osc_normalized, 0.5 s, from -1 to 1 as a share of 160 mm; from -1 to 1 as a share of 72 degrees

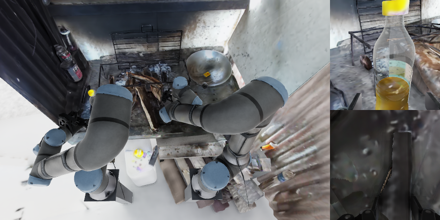R 442 -141 20, 0 0 -100, 90 -43 0, 48. L 365 374 157, 86 -40 -31, -43 -90 -6, 87. Camera -157 -43 1016, 53 -2 -85, -1 -100 1

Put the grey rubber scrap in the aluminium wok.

[0.403, -0.429, 0.613, -0.002, 0.003, -0.116, 0.21, 0.000, 0.000, 0.000, 0.000, 0.000, 0.000, -0.99]
